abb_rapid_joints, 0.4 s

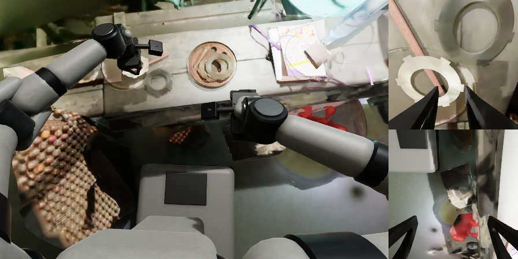R joints -54 72 -75 -141 -7 57 -57, 297 -184 137, -1 1 -100, 100 -1 -1, 89. L joints -48 28 -56 -77 -19 43 -76, 505 152 52, -11 -2 -99, -98 -13 11, 34. Camera 145 -76 744, 20 3 -98, 1 -100 -3
T_ROB_R: MoveAbsJ [-53.6,72.4,-75.3,-141.1,-7.1,57.4,-57.1], vmax, fine, tool0;
T_ROB_R: g_MoveTo 89.2;
T_ROB_L: MoveAbsJ [-47.8,28.1,-56.2,-76.8,-19.1,42.8,-76.0], vmax, fine, tool0;
T_ROB_L: g_MoveTo 33.7;

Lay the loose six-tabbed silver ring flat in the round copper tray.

T_ROB_L: MoveAbsJ [-47.6,20.2,-51.5,-66.4,-18.5,53.7,-78.9], vmax, fine, tool0;
T_ROB_L: g_MoveTo 35.0;
